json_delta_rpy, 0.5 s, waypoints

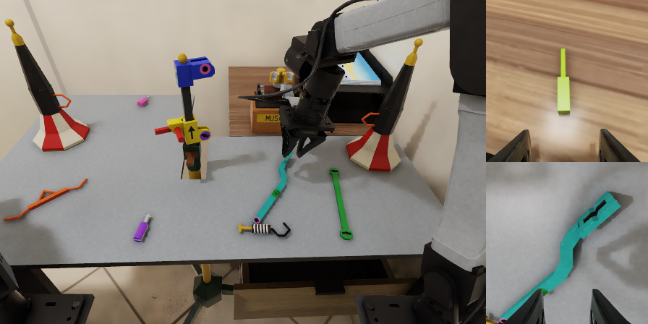R 326 -135 68, -1 21 -98, 21 -96 -21, 32. L 107 567 54, -23 73 -65, 95 30 0, 46. Camera -166 -14 465, 75 -2 -66, -1 -100 3

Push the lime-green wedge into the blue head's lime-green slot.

{"right": {"position": {"x": -0.2, "y": -0.1, "z": -0.1}, "rotation": {"roll": -0.2, "pitch": 0.9, "yaw": 0.2}, "grip": 0.34}, "left": {"position": {"x": -3.7, "y": 10.9, "z": -8.6}, "rotation": {"roll": -0.1, "pitch": 0.9, "yaw": 0.1}, "grip": 0.48}}
